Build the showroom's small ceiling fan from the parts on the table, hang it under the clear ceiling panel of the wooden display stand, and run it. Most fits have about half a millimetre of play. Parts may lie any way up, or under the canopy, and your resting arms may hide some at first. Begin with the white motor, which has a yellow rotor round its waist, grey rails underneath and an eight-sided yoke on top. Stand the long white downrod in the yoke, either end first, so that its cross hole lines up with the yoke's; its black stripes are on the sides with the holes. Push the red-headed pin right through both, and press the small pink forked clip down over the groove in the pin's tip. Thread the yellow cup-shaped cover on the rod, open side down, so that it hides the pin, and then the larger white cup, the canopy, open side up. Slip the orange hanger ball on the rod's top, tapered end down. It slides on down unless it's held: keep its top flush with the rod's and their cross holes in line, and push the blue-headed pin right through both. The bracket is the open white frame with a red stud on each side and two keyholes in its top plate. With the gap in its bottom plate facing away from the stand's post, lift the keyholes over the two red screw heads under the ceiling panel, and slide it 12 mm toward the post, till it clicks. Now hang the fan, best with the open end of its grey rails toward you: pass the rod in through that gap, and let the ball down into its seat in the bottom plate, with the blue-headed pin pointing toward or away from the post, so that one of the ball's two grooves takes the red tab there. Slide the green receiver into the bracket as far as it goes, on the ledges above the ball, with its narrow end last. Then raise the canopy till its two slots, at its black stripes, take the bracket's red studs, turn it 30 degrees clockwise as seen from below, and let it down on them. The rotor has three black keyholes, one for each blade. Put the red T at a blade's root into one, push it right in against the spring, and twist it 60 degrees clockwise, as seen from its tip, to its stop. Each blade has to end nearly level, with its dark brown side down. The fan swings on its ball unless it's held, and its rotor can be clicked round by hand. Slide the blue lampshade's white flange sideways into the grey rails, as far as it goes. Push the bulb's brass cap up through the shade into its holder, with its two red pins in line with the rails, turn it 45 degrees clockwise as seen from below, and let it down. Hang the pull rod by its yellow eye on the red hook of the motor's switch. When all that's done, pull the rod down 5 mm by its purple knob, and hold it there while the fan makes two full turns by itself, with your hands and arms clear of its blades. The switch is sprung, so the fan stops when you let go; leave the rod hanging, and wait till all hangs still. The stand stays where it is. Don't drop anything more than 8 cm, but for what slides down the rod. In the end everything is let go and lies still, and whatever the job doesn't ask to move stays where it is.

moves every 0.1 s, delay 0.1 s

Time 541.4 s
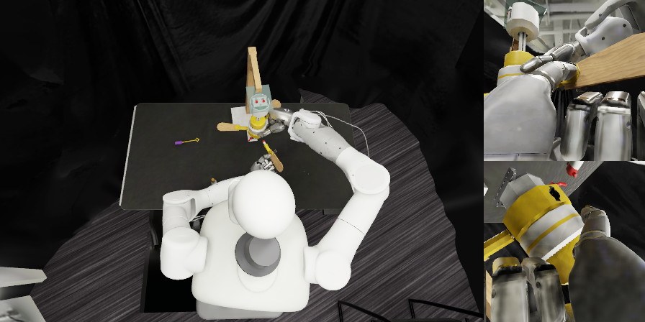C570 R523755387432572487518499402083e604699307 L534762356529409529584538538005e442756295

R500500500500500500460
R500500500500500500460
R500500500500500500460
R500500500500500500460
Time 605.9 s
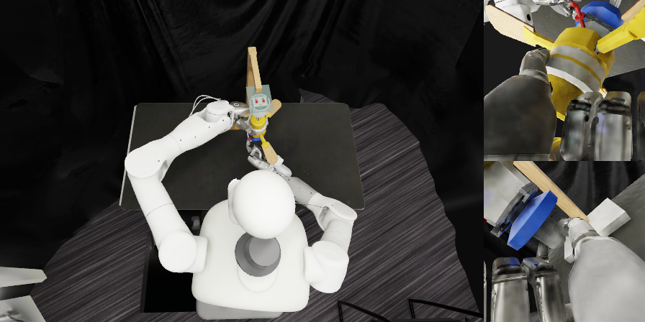C570 R519785386491471595600499509026e598759288 L516754386547587483533500594075e426702317

R500501500499486500490
R500502500500493500490
R500503500
R500503499
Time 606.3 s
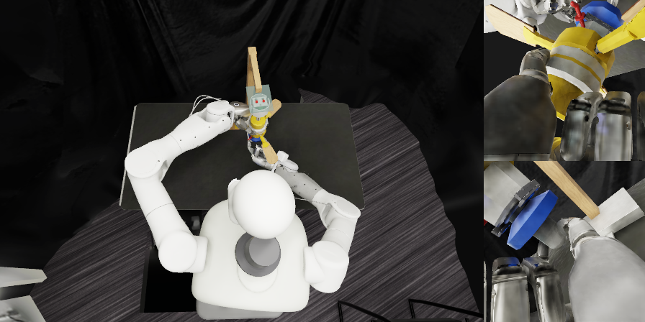C570 R519785386477472593597499524026e600756289 L516754386547587483533500594075e426702317

hold
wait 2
R500502500
R500503500
R500503500
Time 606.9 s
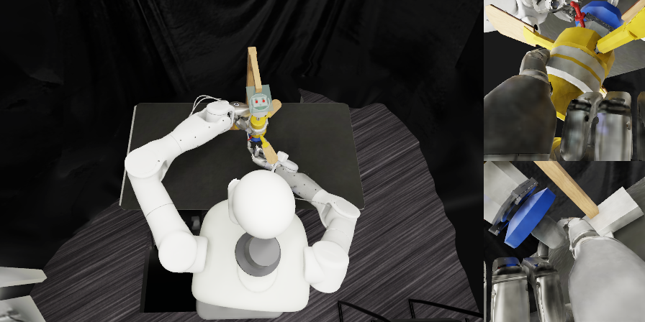C570 R520786386477471593597499524026e599756289 L516754386547587483533500594075e426702317

R500503500
R500502500
hold
R500502500
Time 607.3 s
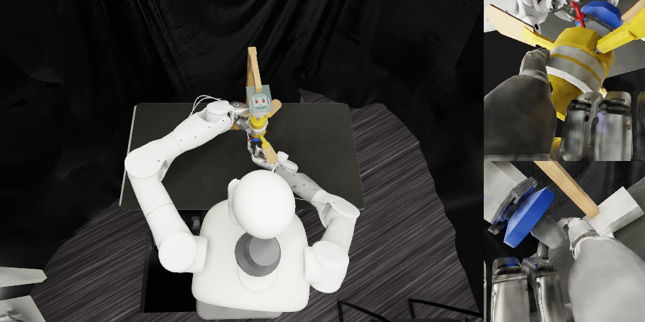C570 R519786386477471593597499524026e599756290 L516754386547587483533500594075e426702317

R500502500
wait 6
R500503500
R500504500
R500503499
R500503499
R500503499
